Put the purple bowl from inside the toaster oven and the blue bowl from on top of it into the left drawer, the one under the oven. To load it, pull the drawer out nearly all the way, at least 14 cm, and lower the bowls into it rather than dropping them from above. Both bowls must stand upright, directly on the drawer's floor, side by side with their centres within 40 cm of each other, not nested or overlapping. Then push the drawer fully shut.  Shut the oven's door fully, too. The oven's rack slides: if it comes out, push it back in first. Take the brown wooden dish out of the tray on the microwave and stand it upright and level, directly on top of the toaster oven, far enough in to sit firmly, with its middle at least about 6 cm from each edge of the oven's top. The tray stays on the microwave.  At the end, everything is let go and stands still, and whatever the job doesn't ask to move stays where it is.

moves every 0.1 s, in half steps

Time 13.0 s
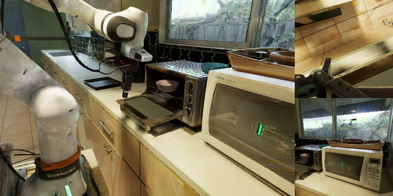C519 R472568452478597508484488598089e399475369

R484510521501484496500
R468520541500468493500
R455530561500454488492
R449536570500448486492
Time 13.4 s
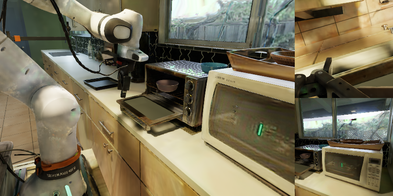C519 R467571458481598505470489595084e401474369

R450538572500446486489
R453538572500446486500
R456538571500446486493
R458536571500444486500
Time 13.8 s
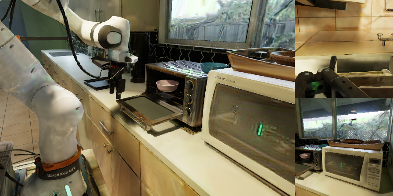C519 R458577468487599501446492584074e404473371

R459534573499444487493
R459532576497442486495
R457530580497442486492
R456530581499444487500
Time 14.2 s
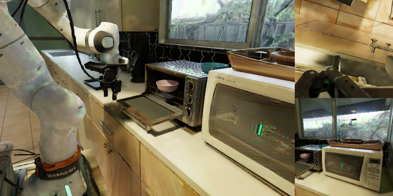C519 R451582477495600498424498566066e409471377

R455532583499444487493
R456532581499444487500
R456536581500444486493
R456538581500444486500
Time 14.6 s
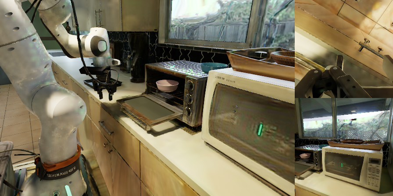C519 R444587488504600497410505543058e414470385

R457542580500444486492
R456544579498444484500
R457548577499446483493
R457552577500448481500
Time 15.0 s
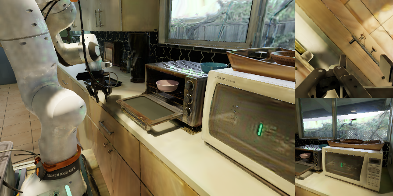C519 R437594497515599499402515516050e420470394

R459558573503452478493
R461564570503454478500
R464570565506458476494
R467576565506460476500
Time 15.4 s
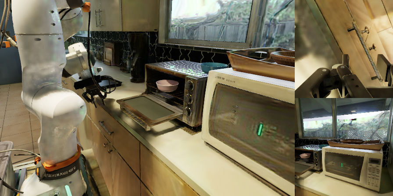C519 R432603504529596506405529491043e428472405

R469584558509462472495
R468590553510464471500
R472594546511466469500
R480596542510470466500
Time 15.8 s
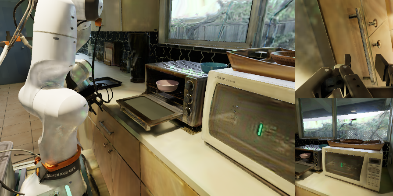C519 R428616510541589518415545473040e436477419

R490570534508480474500
R492564533509482475500
R497556534510484473495
R498552532513484473500
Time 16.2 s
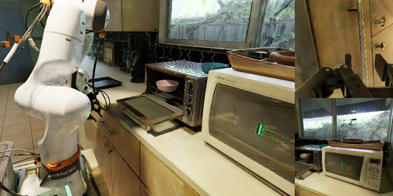C519 R426627512550583526425556466037e438484430

R497538527509490479500
R497534527508490484500
R500528526508492484500
R502524526508492484500
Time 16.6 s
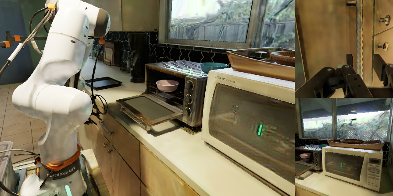C519 R425632513554578531431563463035e438489436

R500524522507492486500
R500520522509494487500
R501518520508494488500
R501516520508494488500
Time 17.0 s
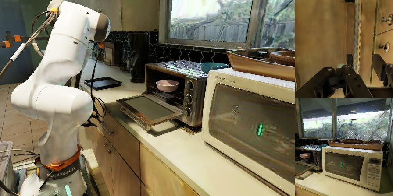C519 R425636514557575534436566461035e437492440

R502516518508494488500
R502512518507496490500
R503506517507498493500
R503500517506500494500
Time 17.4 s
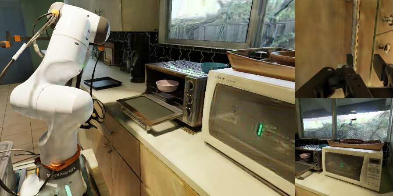C519 R424638515558573536439569460035e436494442

R505496515505500496500
R505496515505500496500
R505496515505500496500
R502496511
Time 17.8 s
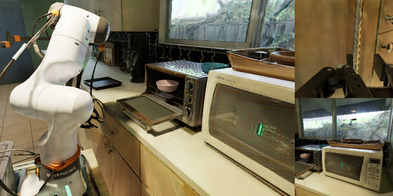C519 R425638516559572537440570461035e436494442

R500498507
hold
hold
hold
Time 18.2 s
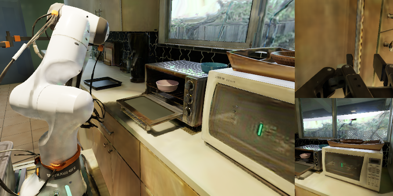C519 R425638517560571538440571462035e435495443

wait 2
R516518508
R531534518
R543550526
R547562531
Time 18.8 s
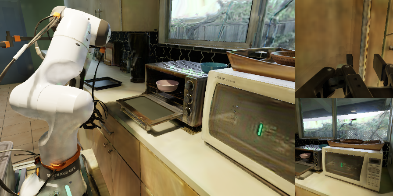C519 R430641519561569539442572462035e437497445

R531550523498502503465
R513534513498502506465
R497518508498500506468
R492506504499500504478
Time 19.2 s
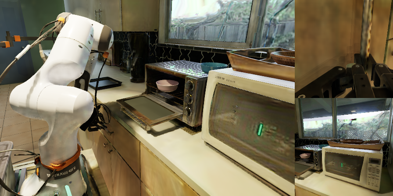C519 R433646521561570538442572462013e438502448

R497498505499500504487
R495498504499500504487
R495498504499500504487
R495498504
R495498504
R495498504
R495498504
R475498491
R455498478
R430498461
R405498445
R393498437
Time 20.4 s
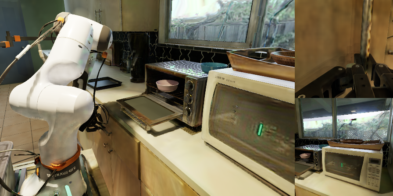C519 R429646518561569538441572463013e436502448

R380498428
R376498426
R386498433
R390498435
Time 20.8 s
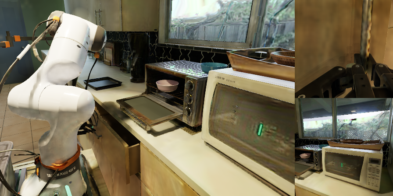C519 R416646510561569538441572463013e430501448

R396498439
R406498446
R428498457
R436498463
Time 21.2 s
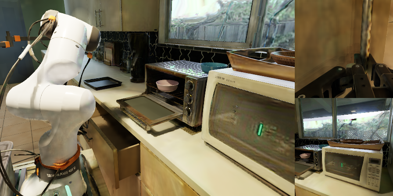C519 R405646503561570538441572463013e425501448

R444498468
R449498471
R453498474
R456498476
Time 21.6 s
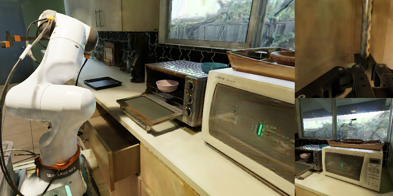C519 R400646501560570538441571463013e423501448

R458498477
R458498477
R459498478
R460498476
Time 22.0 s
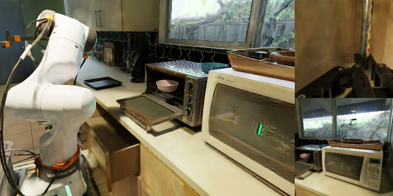C519 R398646499560570538441571463013e422501448

R464498479
R469498482
R472498484
R472498484
R472498484
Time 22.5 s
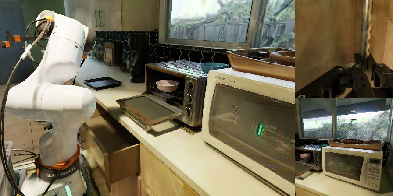C519 R397646498560570538441572463013e421502449

R472498484
R472498484
R472498484
R472498484
R472498484
R472498484
R472498484
R472498484
R472498484
R479498488496498502514
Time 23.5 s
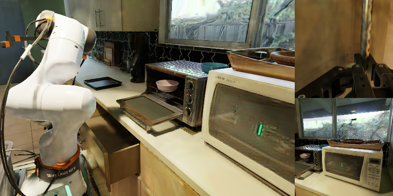C519 R397646498561570538441572463013e421502449

R487498491496498502512
R493498496496498502523
R508500498497500501515
R497470486497502501511
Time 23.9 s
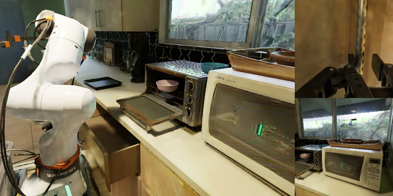C519 R394646498559570539440571463034e421501448

R478438471497502501505
R483392465
R500352464
R535326465499498494500
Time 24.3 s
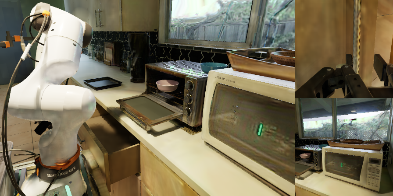C519 R387635495558572537437569464036e420495442

R549364472498496492500
R565366471497496493500
R585374465495496497500
R603366463493498500500
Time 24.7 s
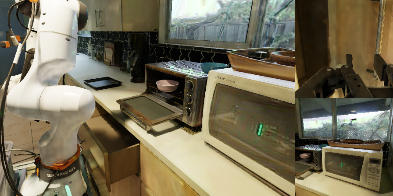C519 R391617493558573536437568463036e421481424

R595394472
R620400471499496497500
R637410466498496499500
R645422466
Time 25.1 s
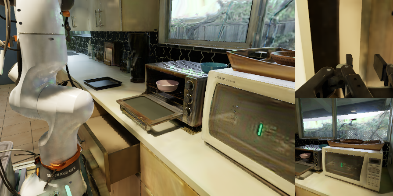C519 R403604491555576535435565461036e418471401

R646424471498498499500
R634432471498498499500
R604450473
R597454473499498502500
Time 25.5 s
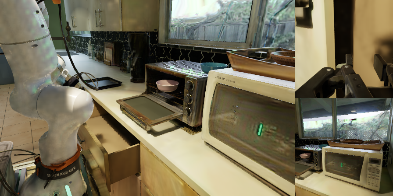C519 R419596489554577534435564460036e415470382

R595458472496498502500
R602456472495498504500
R584464474
R582464473
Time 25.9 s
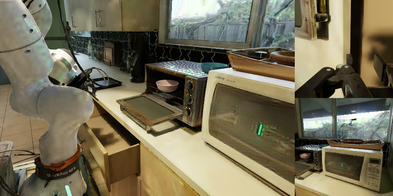C519 R431590488553578533433562459036e414470373

R585464469498496503500
R593460468497496505500
R579466471497498505500
R577466470497498505500
